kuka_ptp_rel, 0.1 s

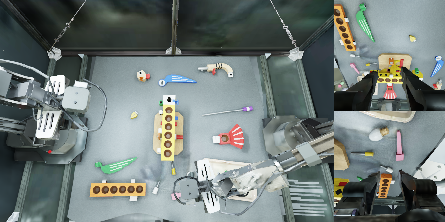R joints 25 5 24 -16 31 29, -178 -46 110, -9 52 -85, -99 -16 1, 30. L joints 0 -38 18 0 92 -1, 3 272 314, -1 -31 -95, 100 0 -1, 32. Camera -146 29 828, 32 1 -95, 1 -100 0

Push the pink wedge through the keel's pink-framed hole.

R: PTP_REL {A1 0.29, A2 0.43, A3 0.84, A4 -0.67, A5 -1.49, A6 -0.06}
R: GRIP(28.1)
L: GRIP(32.4)
